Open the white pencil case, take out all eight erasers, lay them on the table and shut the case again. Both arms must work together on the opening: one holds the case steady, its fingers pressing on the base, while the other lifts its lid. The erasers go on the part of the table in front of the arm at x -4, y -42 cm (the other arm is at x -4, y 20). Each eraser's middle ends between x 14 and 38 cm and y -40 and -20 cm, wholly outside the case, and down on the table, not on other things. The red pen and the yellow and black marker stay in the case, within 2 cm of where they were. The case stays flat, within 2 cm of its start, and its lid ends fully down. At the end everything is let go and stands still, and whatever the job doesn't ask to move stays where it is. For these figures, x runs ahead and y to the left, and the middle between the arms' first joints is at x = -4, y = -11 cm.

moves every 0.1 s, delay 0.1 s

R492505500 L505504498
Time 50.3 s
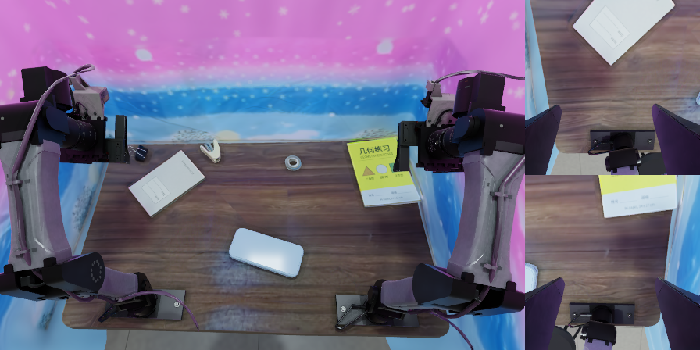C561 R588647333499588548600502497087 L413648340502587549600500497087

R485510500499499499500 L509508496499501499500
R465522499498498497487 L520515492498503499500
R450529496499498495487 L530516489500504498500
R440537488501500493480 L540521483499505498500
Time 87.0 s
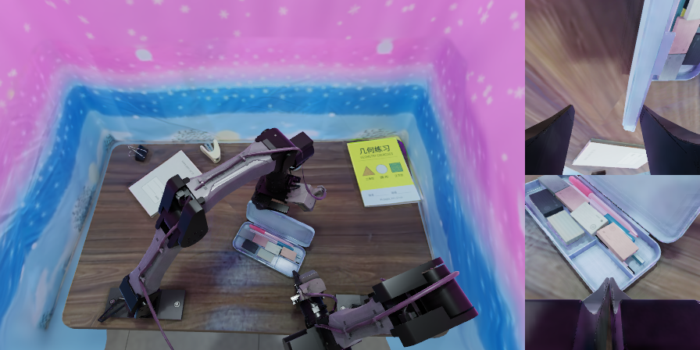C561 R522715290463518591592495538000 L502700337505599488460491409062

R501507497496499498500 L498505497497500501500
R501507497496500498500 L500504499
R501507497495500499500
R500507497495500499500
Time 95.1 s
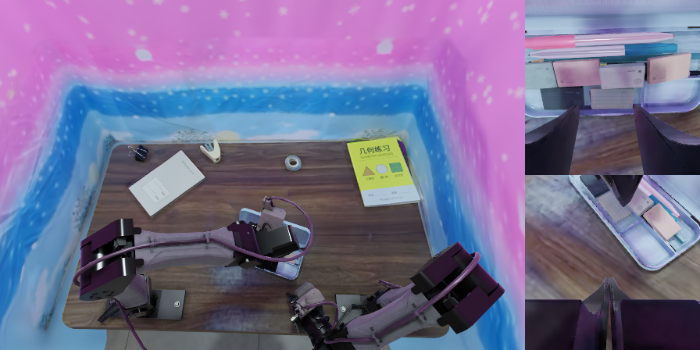C561 R517711275445532577582502558000 L502712300517590540593498464052

L506514496
L505514498499498500500
L502512499499498501500
L500511499
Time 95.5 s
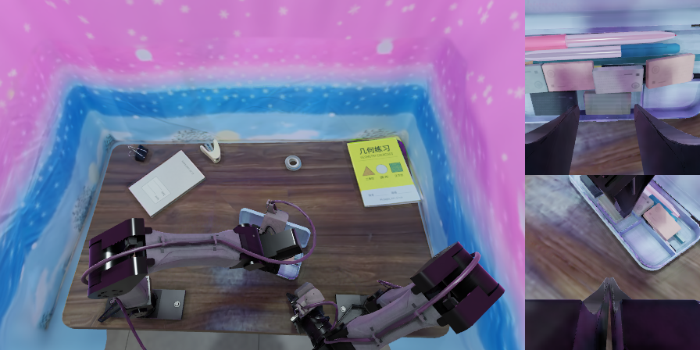C561 R517711275445532577582502558000 L503716299515591539593500463052

L501506499
L500505499
L500505499
L500505499
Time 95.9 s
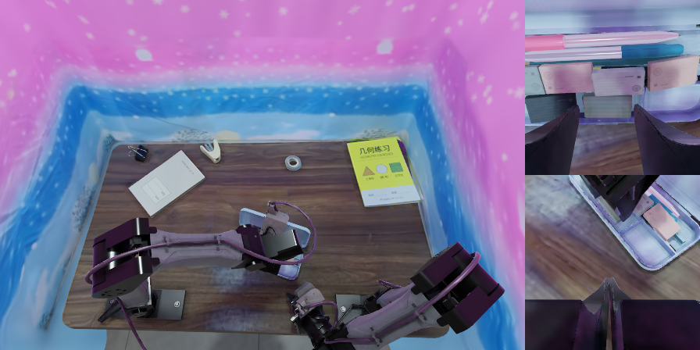C561 R517711275445532577582502558000 L503717299515591538593501463052

L500505499
L499504499
L498504499
L497503499
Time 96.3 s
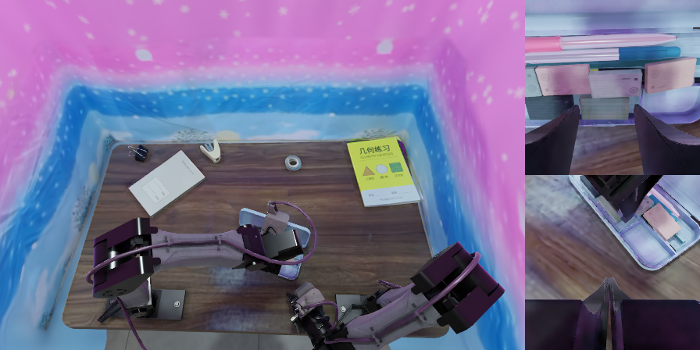C561 R517711275445532577582502558000 L504717299515591538593499464052

L496504499
L496504499
L497503499
L498501500
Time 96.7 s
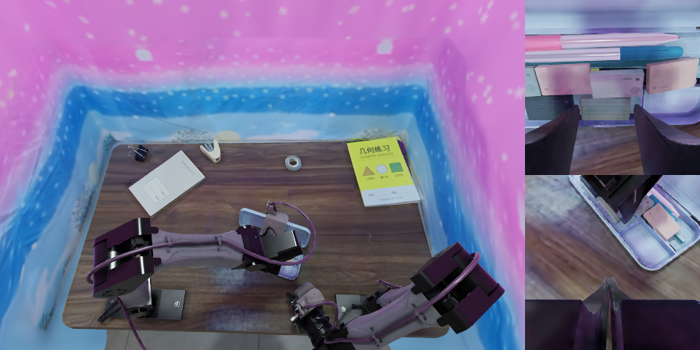C561 R517711275445532577582502558000 L503718299515591538594499465052

hold
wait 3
L499500500500500501483
L499500500500500501483
L500500501500500501491
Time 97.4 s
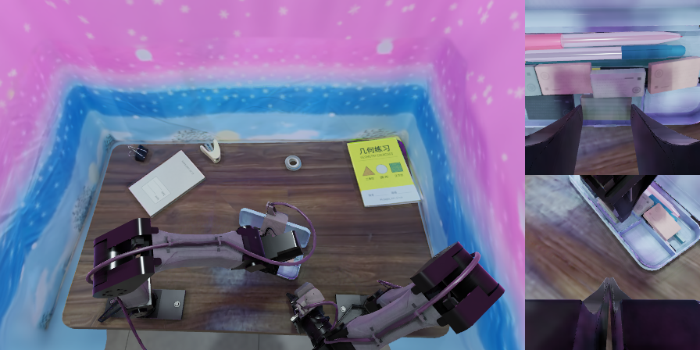C561 R517711275445532577582502558000 L503718299515591538594500465044

L500499501500500501492
L500499500500500501492
L500499501500500501492
L500494499500500499490
L501487497501501498490
L503470499502502494490
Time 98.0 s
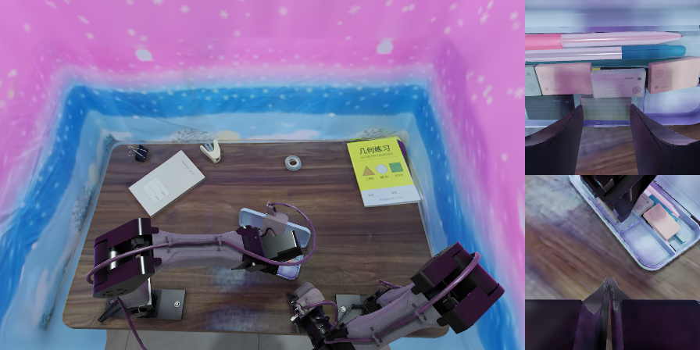C561 R517711275445532577582502558000 L503718299515591538594500465044

L505453501503502490490
L523435516506506487490
L538424528508511486490
L548423539509515488490
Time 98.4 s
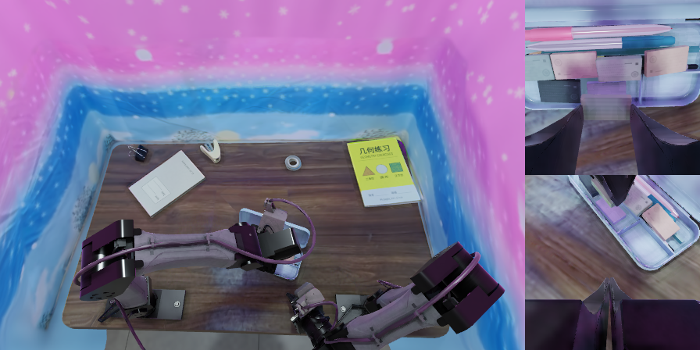C561 R517711275445532577582502558000 L504708299518590539592498462044

L546428545510518491490
L551452551511521493490
L554473553511524495490
L555501554511526497490
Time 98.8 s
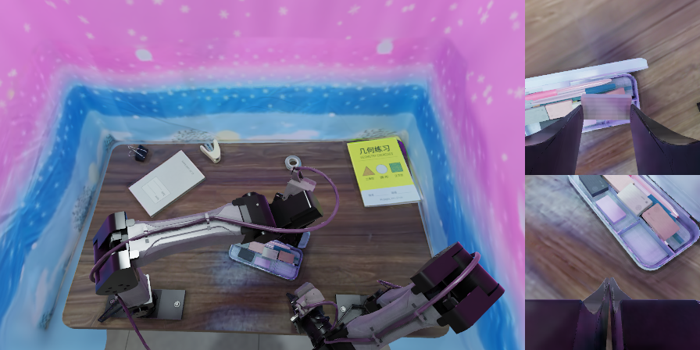C561 R517711275445532577582502558000 L522688313535582544585492448044

L555517554512527496490
L552528551511526497490
L550532549511526497490
L551531549511526496490
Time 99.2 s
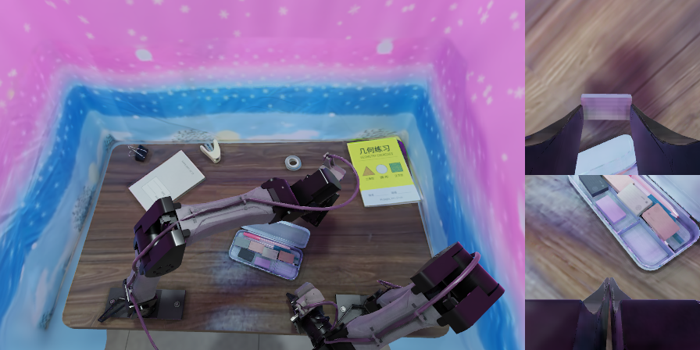C561 R517711275445532577582502558000 L540698330548576543571495430044

L551529549512525495490
L540527538509521496490
L529526528506517497490
L518517516504512498490
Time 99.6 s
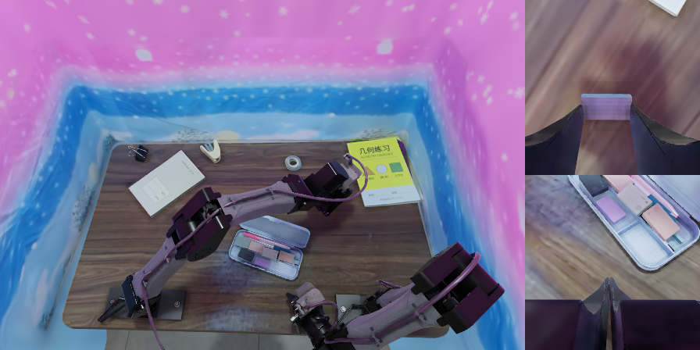C561 R517711275445532577582502558000 L554714343557572539556500417044

L513508511503508497490
L509497509502505497490
L506497508501503497490
L505497507501503497490
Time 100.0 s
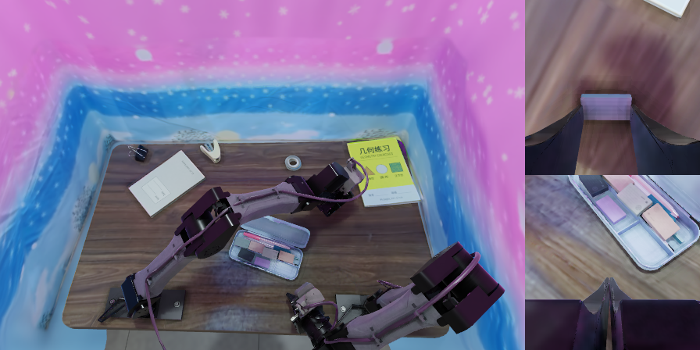C561 R517711275445532577582502558000 L557719345560571536551501414044

L504497507501502498490
L503498507501502498490
L504497507501502497490
L503498507
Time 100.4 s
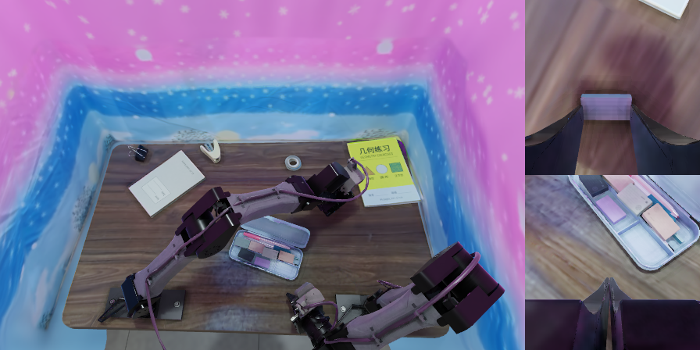C561 R517711275445532577582502558000 L557719345561571536550501413044

L501498505
L500498504
L500498503
L500498502
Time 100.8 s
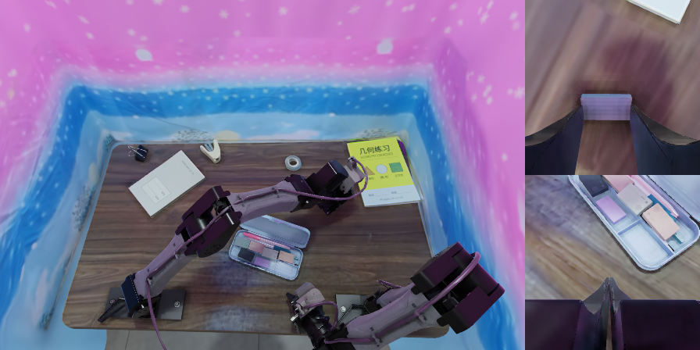C561 R517711275445532577582502558000 L558719346562570535548501413044

L500498502
L500498501
L500498501
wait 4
L501498499
L501498499
L501498499
L501499499
L501499499
hold
hold
L501499499500500500515
